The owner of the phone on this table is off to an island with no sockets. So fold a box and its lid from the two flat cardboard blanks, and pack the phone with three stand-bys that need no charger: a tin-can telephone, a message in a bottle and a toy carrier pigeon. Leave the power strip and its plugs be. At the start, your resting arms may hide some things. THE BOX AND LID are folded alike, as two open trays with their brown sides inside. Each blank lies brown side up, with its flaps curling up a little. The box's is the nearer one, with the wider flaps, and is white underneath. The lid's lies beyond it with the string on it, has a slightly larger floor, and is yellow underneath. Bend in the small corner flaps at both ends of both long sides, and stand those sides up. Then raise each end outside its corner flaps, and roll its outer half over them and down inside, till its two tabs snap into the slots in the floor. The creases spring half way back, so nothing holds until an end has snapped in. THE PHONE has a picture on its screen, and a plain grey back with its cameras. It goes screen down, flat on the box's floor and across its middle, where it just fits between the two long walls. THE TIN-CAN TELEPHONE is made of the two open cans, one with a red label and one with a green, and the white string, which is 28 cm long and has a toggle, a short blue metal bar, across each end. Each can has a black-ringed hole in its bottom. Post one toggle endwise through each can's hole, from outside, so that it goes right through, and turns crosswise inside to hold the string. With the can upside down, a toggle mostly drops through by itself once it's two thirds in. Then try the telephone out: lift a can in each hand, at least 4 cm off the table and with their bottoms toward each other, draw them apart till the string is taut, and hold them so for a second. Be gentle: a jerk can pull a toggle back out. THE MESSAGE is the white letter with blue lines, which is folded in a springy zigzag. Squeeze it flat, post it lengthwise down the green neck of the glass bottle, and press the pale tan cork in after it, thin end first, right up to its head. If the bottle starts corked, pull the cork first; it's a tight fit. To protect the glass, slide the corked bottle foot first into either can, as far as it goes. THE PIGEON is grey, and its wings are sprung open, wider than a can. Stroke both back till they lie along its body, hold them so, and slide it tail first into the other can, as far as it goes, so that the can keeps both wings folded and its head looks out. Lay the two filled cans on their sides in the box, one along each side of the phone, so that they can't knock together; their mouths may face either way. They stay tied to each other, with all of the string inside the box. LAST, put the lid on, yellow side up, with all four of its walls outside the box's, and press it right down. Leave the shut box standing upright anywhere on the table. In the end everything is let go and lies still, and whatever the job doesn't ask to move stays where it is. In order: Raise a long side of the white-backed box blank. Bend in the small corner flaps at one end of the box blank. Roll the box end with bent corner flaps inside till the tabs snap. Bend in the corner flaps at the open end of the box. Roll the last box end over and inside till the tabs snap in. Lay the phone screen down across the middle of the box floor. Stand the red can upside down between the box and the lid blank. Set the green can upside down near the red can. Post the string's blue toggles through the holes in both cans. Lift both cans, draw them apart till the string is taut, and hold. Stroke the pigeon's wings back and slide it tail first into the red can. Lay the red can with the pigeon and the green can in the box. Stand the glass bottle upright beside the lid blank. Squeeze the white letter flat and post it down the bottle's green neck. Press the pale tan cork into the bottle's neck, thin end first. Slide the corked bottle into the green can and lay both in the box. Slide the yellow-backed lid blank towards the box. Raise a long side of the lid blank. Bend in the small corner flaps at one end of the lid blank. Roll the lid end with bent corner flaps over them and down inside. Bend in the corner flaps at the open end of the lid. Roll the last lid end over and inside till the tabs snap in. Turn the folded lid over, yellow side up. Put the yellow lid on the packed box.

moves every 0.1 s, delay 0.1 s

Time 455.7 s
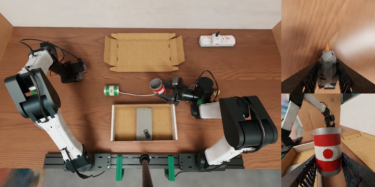C572 R519666311402508519520508598052 L416699339521598507529500404042

L483501489491495523500
L484501489493495516500
L485501490495495511500
L489501492497496507500
L495501494498497504500
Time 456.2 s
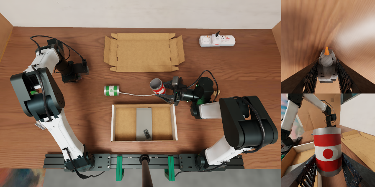C572 R519666311402508519520508598052 L411699338501600500530500405042

L499501495499497502500
L500500495
L501501495
L501501495
L502501495
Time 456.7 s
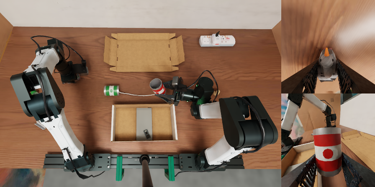C572 R519666311402508519520508598052 L411699338500600500531500405042

L502501495
L502501495
L502501495
L502501495
L502501494499498500478
L502501494499499499478
L502501494499499499485
L502500494499499500485
L502500494499499500485
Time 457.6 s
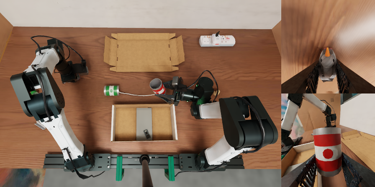C572 R519666311402508519520508598052 L411699338500600500532501405037

L502500494
L502500494
L502501494
L502501494
L503501494
L503501493
L502501493
L503501493
R493496509501500501490 L503486493499500499490
R486492517502501503490 L504471494499500498490
R481490525501502504490 L504456496
R486497521496503503490 L500456507505500500490
R485496525495504503490 L502447518511500495490
R482492529498504504490 L508440518513500490490
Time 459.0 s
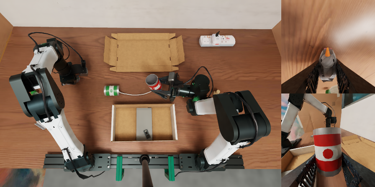C572 R513662316402504518518504598052 L412693333503600492533491406037

R480491531499504505490 L511441518514500488490
R479491533498505506490 L515442520516500485490
R477491536497505506490 L520444520516501482490
R481492532497505505490 L519451518515502483490
R480490533498506505490 L520451518516502482490
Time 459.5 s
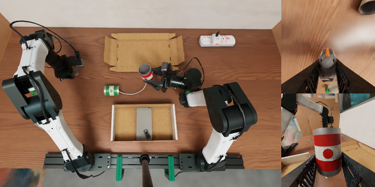C572 R504657327402497519519502598052 L416680336521598499535492407037

R478489535499506506490 L522451517516502480490
R480491532499505506490 L519455516515502483490
R480491534499505506490 L520454517517502482490
R479490536498506506490 L523454515518502481490
R481491532499506506490 L520456514517502483490
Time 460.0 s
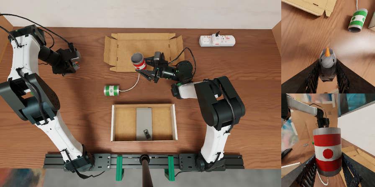C572 R495652338403490521521501598052 L422671340541591508534493406037

R480491533498506506490 L522452514518503483490
R478492536498505506490 L523446515521503482490
R481493533498505506490 L521449513520503485490
R489497522498505504490 L523443513522503483490
R496502514497504502490 L527438513524503481490
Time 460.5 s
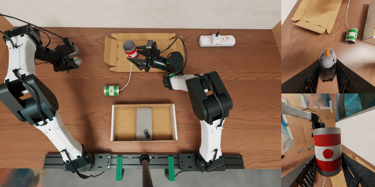C572 R488647347404484522523500597052 L427664342556581517533497406037

R499504511497504502490 L532433513525504478490
R499504510498503501490 L535431512524504476490
R499504510498503501490 L538432511523504474490
R499503509498503501490 L540432510521505474490
R499503509498503501490 L534440506518504480490
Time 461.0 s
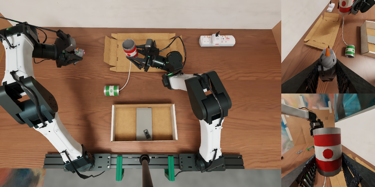C572 R487647348404484523523501597052 L437650347576557530533505406037

R499504509498503501490 L536440505516504480490
R499504509498503501490 L541437505514504478490
R499504509498503501490 L540440504512504479490
R499504509498503501490 L542439503508503478490
R499504509498503501490 L542437503506502478490
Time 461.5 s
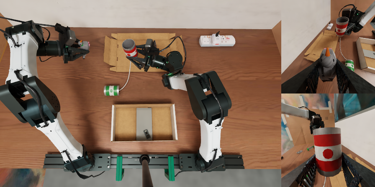C572 R487647348404484524524501597052 L447641350588537531532503405037

R499504507498503501490 L541438501504502478490
R499502505 L544437496504502476490
R499500502 L545440494503502474490
L545444485493503473490
L548448478483506470490
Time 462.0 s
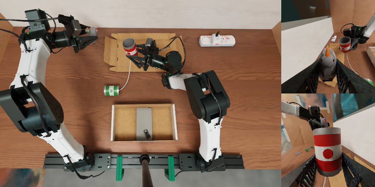C572 R487648350405483526526503596052 L457628357591516538534523409037

L551454479481507469490
L553457479481508469490
L559462477480508471490
L560471479479508473490
L554485485476506476490
